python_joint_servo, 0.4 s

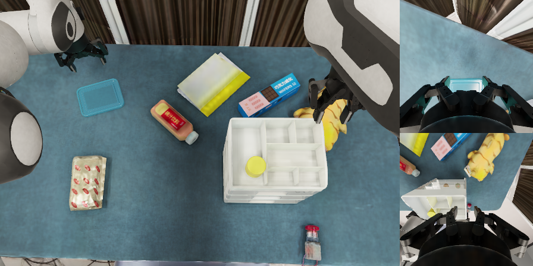R joints 13 2 -14 -114 -1 95 -50, 468 -266 294, -35 -2 -94, 7 -100 0, 45. L joints 12 44 -1 -87 0 130 -57, 695 388 67, -1 -1 -100, 39 -92 0, 85. Camera 184 -22 852, 37 4 -93, 9 -100 -1
right.servo_j([0.228, 0.030, -0.251, -1.985, -0.024, 1.662, -0.869])
right.gripper.move(0.045)
left.servo_j([0.208, 0.762, -0.015, -1.520, 0.007, 2.276, -0.992])
left.gripper.move(0.085)

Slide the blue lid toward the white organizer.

right.servo_j([0.228, 0.030, -0.250, -1.985, -0.024, 1.662, -0.869])
left.servo_j([0.206, 0.821, -0.006, -1.524, 0.011, 2.340, -1.008])
